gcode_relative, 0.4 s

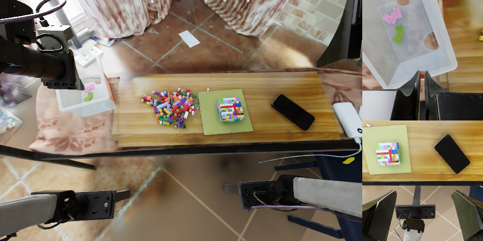R 273 -359 317, 49 -1 -87, -2 -100 0, 87. L 347 291 154, 51 -5 -86, -9 -100 1, 6. Camera 55 2 557, 37 -4 -93, -6 -100 3

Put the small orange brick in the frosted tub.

T2 G91 G1 X22.0 Y22.1 Z-30.1 A-0.2 B3.0 C3.7 S0.0
